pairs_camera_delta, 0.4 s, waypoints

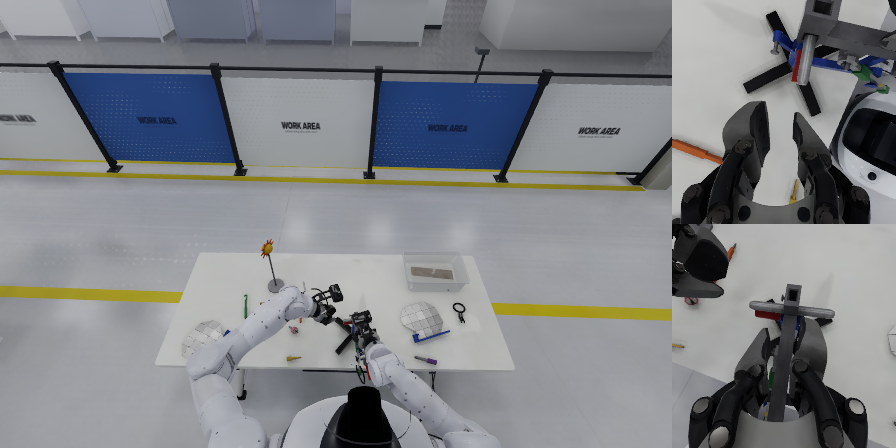R 91 389 1193, -29 -25 92, 94 -23 23, 28. L -12 371 1243, 59 41 69, 36 63 -69, 22. Camera 1323, 0 -70 -71

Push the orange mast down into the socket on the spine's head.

R: position x=+0 y=-2 z=-1 rotation rx=+0.5 ry=-0.1 rz=+0.2 grip=-1 | L: position x=-61 y=+12 z=+56 rotation rx=-5.8 ry=-23.0 rz=-14.1 grip=+1
